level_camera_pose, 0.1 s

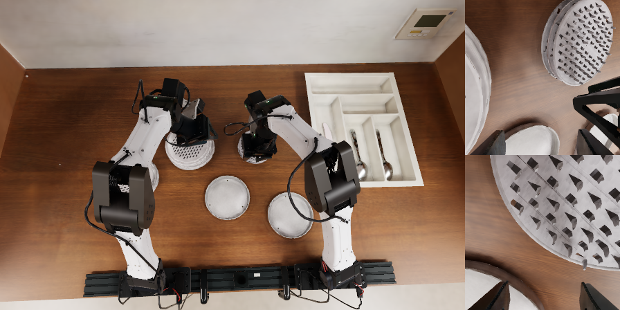R 76 874 324, -22 95 -22, 97 23 5, 41. L -54 806 363, 59 81 4, 81 -59 4, 42. Camera 931, 2 93 36, 100 -2 0
R519718331478595478597523505041 L486701341559581504581441504042

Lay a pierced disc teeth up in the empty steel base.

R529712343461590483590542515041 L499704344552585508584448516042
